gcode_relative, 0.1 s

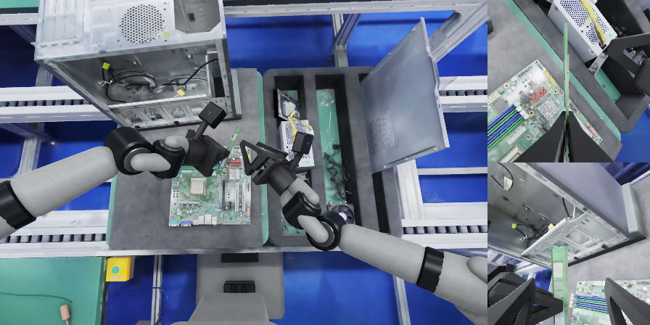R 432 -55 211, 78 57 -26, 18 -60 -78, 59. L 423 11 183, 18 -59 -78, -63 -69 37, 2. Base. Camera 260 -39 770, 23 1 -97, -1 -100 -1

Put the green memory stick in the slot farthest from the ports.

T1 G91 G1 X-2.2 Y-2.1 Z0.4 A0.0 B0.0 C0.0 S60.2
T2 G91 G1 X0.0 Y0.0 Z0.0 A0.0 B0.0 C0.0 S0.0
